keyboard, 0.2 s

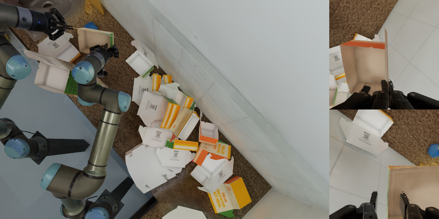R -266 1008 458, 13 72 68, -99 3 16, 36. L -417 890 493, 55 79 26, 18 -42 89, 2. Camera 1495, 0 99 14, 100 0 0

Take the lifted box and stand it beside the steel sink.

R> d7 r26 s27 x1 L> x2
